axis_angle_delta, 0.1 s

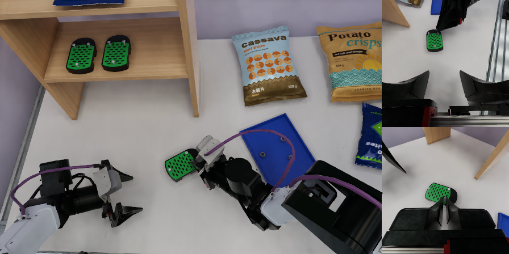R 295 52 51, 61 76 -25, 78 -63 -1, 6. L 206 206 59, 36 -85 -38, -92 -40 2, 83. Camera -14 -12 852, 46 9 -88, 4 -100 -8

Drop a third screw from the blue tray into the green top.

right position: 0.0 -0.1 -0.4; rotation: -0.89 -0.42 -0.18 0.1; gripper: 0.0
left position: 0.0 0.0 0.0; rotation: -0.82 -0.24 -0.51 0.1
